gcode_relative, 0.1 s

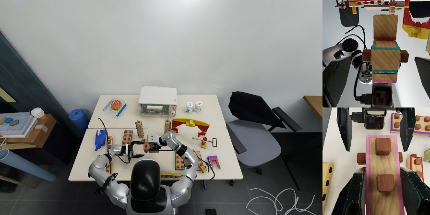R 285 14 151, -3 71 -70, 100 6 2, 31. L 280 59 131, 5 -99 -10, 100 5 1, 74. Camera -111 -44 1030, 63 -2 -78, -2 -100 1

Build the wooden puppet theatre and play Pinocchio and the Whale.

T1 G91 G1 X0.0 Y0.0 Z0.0 A0.0 B0.0 C0.0 S17.5
T2 G91 G1 X0.5 Y6.6 Z1.9 A-1.2 B1.0 C1.2 S74.8
